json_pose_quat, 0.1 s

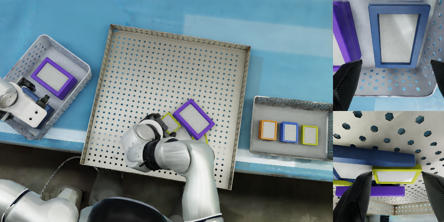R 273 1 26, 40 -29 -87, 57 82 -1, 57. L 227 372 81, 5 13 -99, -93 38 0, 78. Camera 135 -35 966, 19 5 -98, 25 -97 0
{"right": {"position": [0.273, 0.001, 0.026], "rotation": [0.245, 0.288, 0.922, -0.084], "gripper": 0.057}, "left": {"position": [0.227, 0.372, 0.081], "rotation": [0.059, -0.557, 0.828, 0.039], "gripper": 0.078}}

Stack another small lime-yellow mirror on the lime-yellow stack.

{"right": {"position": [0.272, 0.001, 0.029], "rotation": [0.241, 0.288, 0.923, -0.085], "gripper": 0.038}, "left": {"position": [0.227, 0.373, 0.081], "rotation": [0.060, -0.557, 0.827, 0.040]}}
